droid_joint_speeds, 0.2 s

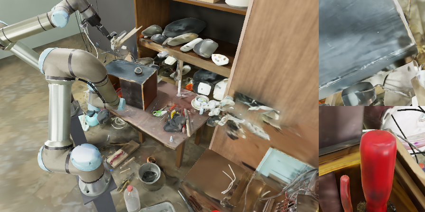R joints 141 -56 120 -204 -87 31, 310 314 83, 43 63 -64, -49 76 42, 18. L joints 73 -126 112 -104 -82 -16, 377 370 437, 49 1 -87, -3 100 -1, 88. Camera 3 -892 947, 40 64 -65, 86 -52 1

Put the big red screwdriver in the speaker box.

[-0.03, 0.10, -0.13, 0.03, 0.02, -0.02, 1.00, 0.00, 0.00, 0.00, 0.00, 0.00, 0.00, 0.00]
